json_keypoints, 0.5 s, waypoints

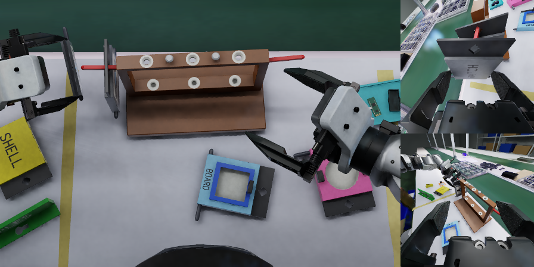R 266 -73 192, 51 82 -26, 85 -53 0, 82. L 345 190 87, 38 -74 -56, -92 -20 -35, 72. Camera 87 5 847, 22 1 -98, 0 -100 -1
{"right": {"points": [204.5, -170.8, 223.9, 222.4, -45.5, 192.6, 309.0, -99.6, 192.1]}, "left": {"points": [299.8, 277.8, 155.0, 303.0, 180.4, 71.3, 387.1, 198.9, 103.4]}}

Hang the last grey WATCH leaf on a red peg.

{"right": {"points": [204.4, -170.8, 223.9, 222.3, -45.4, 192.6, 309.0, -99.6, 192.2]}, "left": {"points": [300.5, 262.5, 152.3, 308.7, 166.1, 70.7, 382.7, 182.5, 98.7]}}
